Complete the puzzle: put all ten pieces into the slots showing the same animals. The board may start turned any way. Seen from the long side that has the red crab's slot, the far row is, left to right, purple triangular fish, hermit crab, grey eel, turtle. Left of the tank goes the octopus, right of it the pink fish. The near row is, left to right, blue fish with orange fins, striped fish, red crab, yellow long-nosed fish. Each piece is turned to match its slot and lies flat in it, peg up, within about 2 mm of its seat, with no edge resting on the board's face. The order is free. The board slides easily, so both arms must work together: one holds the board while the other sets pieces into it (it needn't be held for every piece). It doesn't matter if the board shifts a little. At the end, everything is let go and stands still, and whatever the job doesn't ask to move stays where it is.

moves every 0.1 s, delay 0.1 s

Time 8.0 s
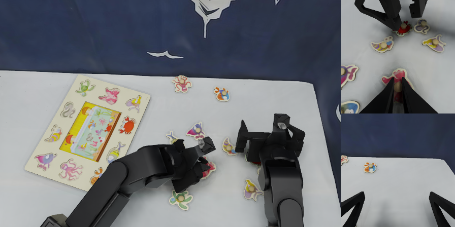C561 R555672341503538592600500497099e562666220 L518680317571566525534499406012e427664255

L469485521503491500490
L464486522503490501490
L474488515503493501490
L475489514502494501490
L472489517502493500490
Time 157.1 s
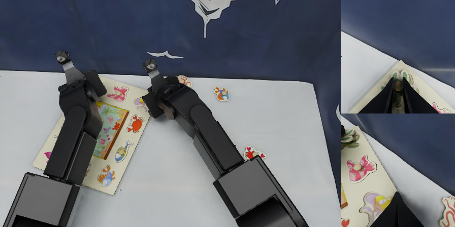C561 R483683370453566559579500562000e554652279 L439681376486566574590478537018e425658270

R502504499 L500496503
R502504499 L500496502
R502504499 L500497502
R502504499 L501496502
R502504499 L502490499
R502504499 L504484495
R502504499 L510475483
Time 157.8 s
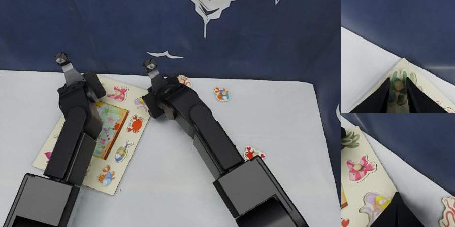C561 R483683370453566559579500562000e554652279 L438681375484567572589479539024e425659269

R502504499 L518469472503502500500
R502504499 L518478480503503499500
R502504499 L511486495504502500500
R502504499 L504491502
R502504499 L504492502
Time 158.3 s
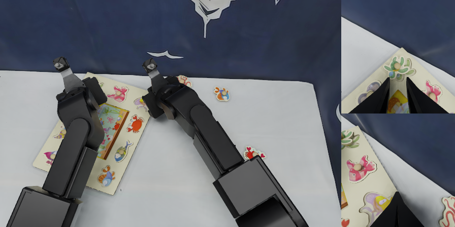C561 R483683370453566559579500562000e554652279 L441675367484567572589479539025e425660264

R502504499 L505493502
R502504499 L505492502
R502504499 L504493501
R502504499 L503496501
R502504499 L502498501
R502504499 L502499500
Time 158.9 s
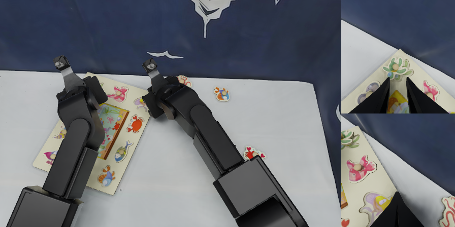C561 R483683370453566559579500562000e554653279 L442674367484566574590478538025e424660265

R502504499
R502504499
R502504499
R502504499
R500496503 L502491495499501502510
R498488507 L504483490499502504510
R507482497502504502500 L507479485500504508505
R515477486505508505500 L504483480499504512500
R512477484506506505500 L504491484499504508500
R511474485508506506500 L501504492498503505500
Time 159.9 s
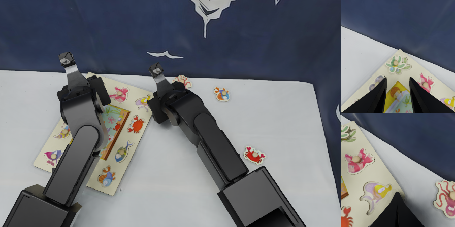C561 R489683363458566562583501556000e557656271 L446665361480564574594491534034e422659265

R514470485510509507500 L496511498498501506500
R519472477510510507500 L494514501497501507500
R509476487508505505500 L494514500497501505500
R508472490509505505500 L491513505498500503500
R515468489511508506500 L491514509
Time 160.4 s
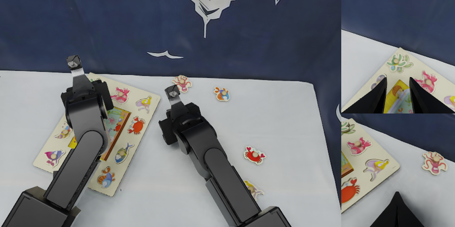C561 R497681354464560572589499545000e561662256 L446667361477563574595498531034e421659265

R519474478510509507500 L490518510497499500500
R513481485506506504500 L491511508
R512476488507506504500 L492507508
R518469489511509505500 L492507508
R522475478510509505500 L491509508
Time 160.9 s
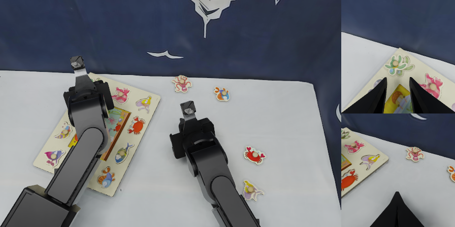C561 R507676343474550583595499531000e563665240 L445672365477563574596500530034e420659266

R515482485507506504500 L491507506
R515477489508507504500 L493505504
R520472488511510504500 L494503503
R522477478510510505500 L495502503
R514483485506506503500 L495502502
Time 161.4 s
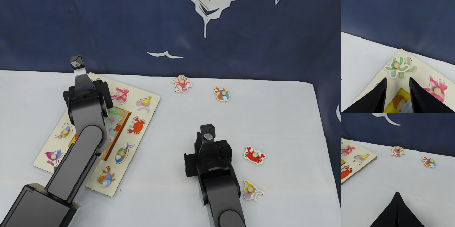C561 R516675332484542589598499518000e564666226 L444673366477564574595500530034e420659266

R517480490508507502500 L495502502
R519474492511509503500 L496501502
R518482484508508503500 L498501501
R514484488507507503500
R510481498506505502500
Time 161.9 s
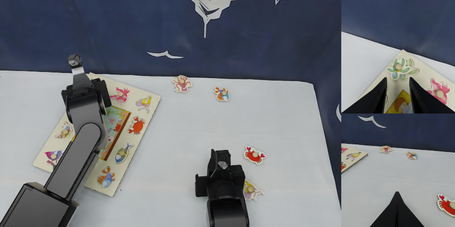C561 R523674322494534594600499507000e564664211 L443673366476564573595500531034e420658267

R508480500506504502500
R508481500506504503500
R508484498505504503500
R508484500505504502500
R507483501506504502500
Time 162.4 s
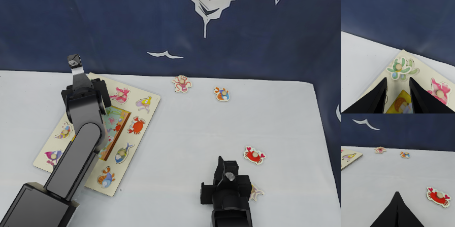C561 R527673318499532595600499502000e564663206 L443673366476564573595500531034e420658267

R507483501506503502500
R506484500505503502500
R507483502505503502500
R505484504504503502500
R503484506504502502500
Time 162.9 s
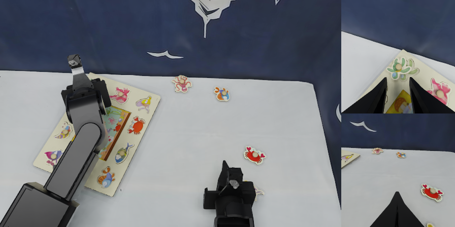C561 R529672315501529596600499499000e564662202 L443673366476564573595500531034e420658267

R502484507505502502500
R502484506504502502500
R502486506504502502500
R501487506504501502500
R500493504
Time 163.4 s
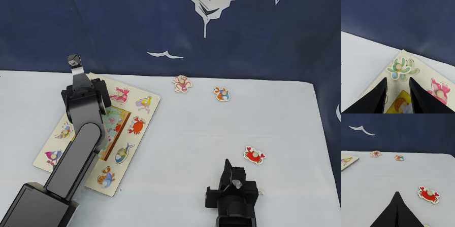C561 R530670315503527596600499498000e564662202 L443673366476564573595500531034e420658267

R499494504
R499496503
R499498501
hold
hold
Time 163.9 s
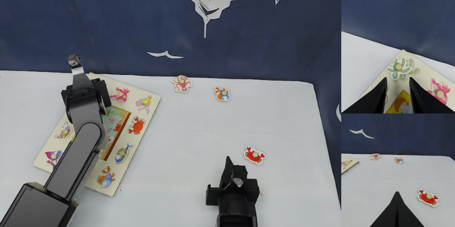C561 R530668316503526597600499497000e564662203 L443673366476564573595500531034e420658267

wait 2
L498503506
L497507511
L496508512
L499503511
L501501508
L500501508
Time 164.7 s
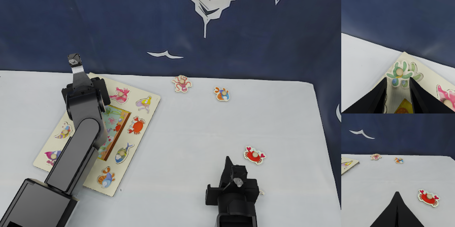C561 R530668316503525597600500497000e564662203 L441677370476565573595500531034e421658269

L500501508
L499501509
L500501508
L500500507
L502499504
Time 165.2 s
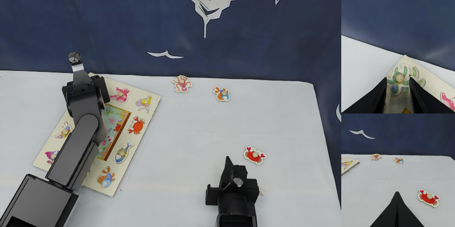C561 R530668316503525597600500497000e564662203 L440679373476565572595500531034e421657270

L502497503
L503496503
L502496503
L502496503
L502497502
hold
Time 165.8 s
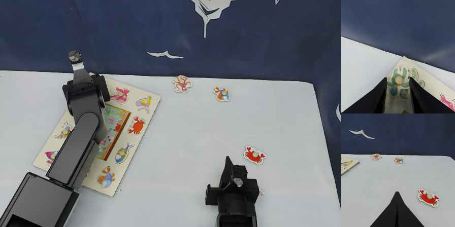C561 R530668316503525597600500497000e564662203 L441679373476564573595500531034e422657271

hold
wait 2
L499502503
L498504505
L498505505
L498506504
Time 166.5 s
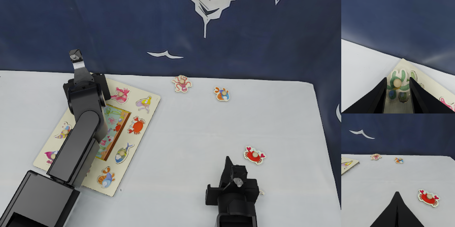C561 R530668316503525597600500497000e564662203 L441679375476564573595500531034e422657272

L499507503
L499507500
L499506499
L499504499
L500504498
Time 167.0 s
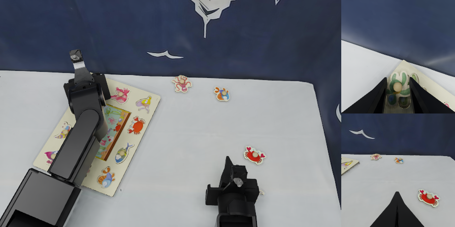C561 R530668316503525597600500497000e564662203 L440681376476564573595500531034e423656272

L500503498499500500466
L500503498499500500466
L500503499500500500481
L500503499500500500488
L500503498499500500488
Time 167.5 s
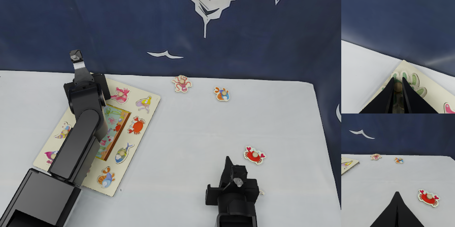C561 R530668316503525597600500497000e564662203 L440681376476564573595500531012e423656272

L500502499499500500488
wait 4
L500501500500500500514
L500501500500500500510
L500501499500500500508
L501498500
L501498500
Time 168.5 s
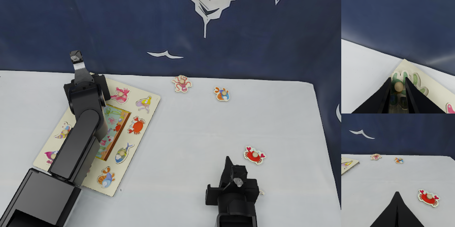C561 R530668316503525597600500497000e564662203 L440682376476564573595500531021e423656272

L501498500
L501500499
L501502499
L501502499
L500502498
L500501498500500500478
L499501499500500500478
L499501499500500500488
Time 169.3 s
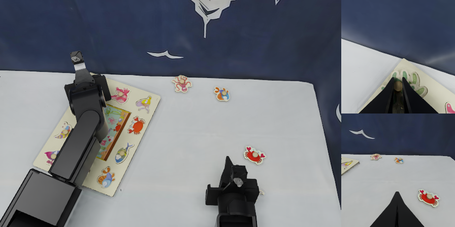C561 R530668316503525597600500497000e564662203 L440682376476564573595500531012e423657272

L499501499500500500488
L499501499500500500488
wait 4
L499496500
L499491500
L499486501
L498481502
L510475499502503502490
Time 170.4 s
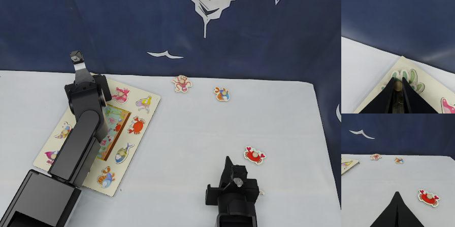C561 R530668316503525597600500497000e564662203 L441680374477566572595498531012e423657272

L523471496503506502490
L535477494504510502490
L539487491503511502490
L539494488501511502490
L542495489501511500490
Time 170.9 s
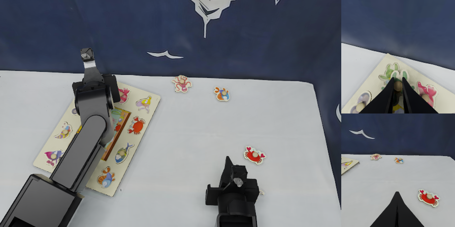C561 R530668316503525597600500497000e564662203 L451674370484565574598500521012e423657271

L543492490502510500490
L542494490502510501490
L542495489502511501490
L541497488502510501490
L541496489502510501490e515505496
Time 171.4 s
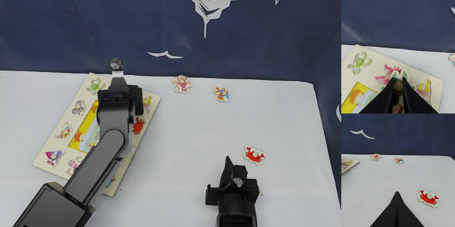C561 R530668316503525597600500497000e564662203 L470674364498565576600500504012e427659268

L543497489502511500490
L542498488502510499490
L540499488501510500490
L540504488501510501490
L540508489502510501490
